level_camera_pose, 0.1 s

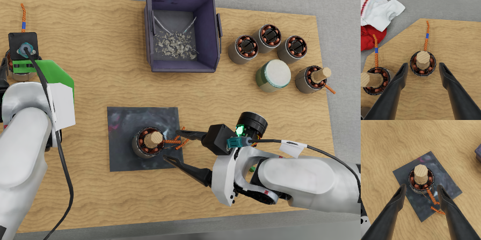R 203 614 105, -71 61 36, 46 1 89, 40. L -18 613 207, -13 62 78, 99 0 16, 40. Camera 712, 31 93 21, 95 -32 0
R551654276429561536546501589040 L496653302487562578599500516040

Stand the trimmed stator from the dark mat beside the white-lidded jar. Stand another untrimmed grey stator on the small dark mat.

R549652276429561535543500590041 L496653302487562577599500516041
